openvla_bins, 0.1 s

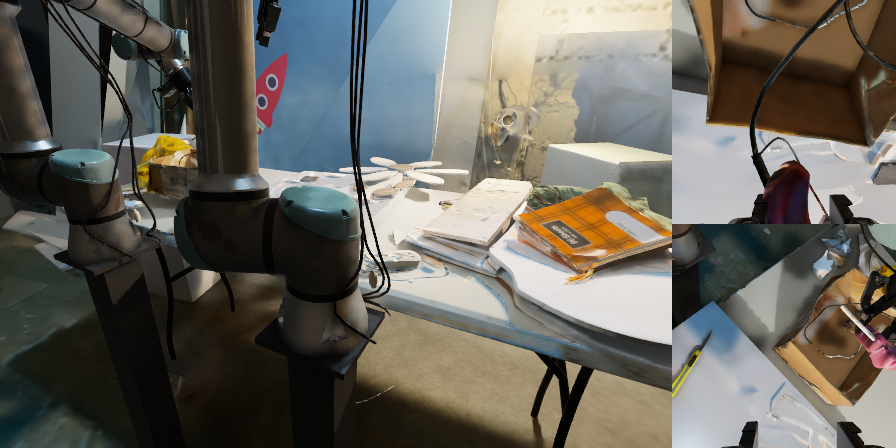R -198 -495 959, -34 79 50, -33 -60 73, 52. L -413 -354 1194, 56 79 25, 16 -40 90, 41. Camera 437, 0 -92 -39

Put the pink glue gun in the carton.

128 128 128 128 128 128 151 128 128 128 128 128 128 4
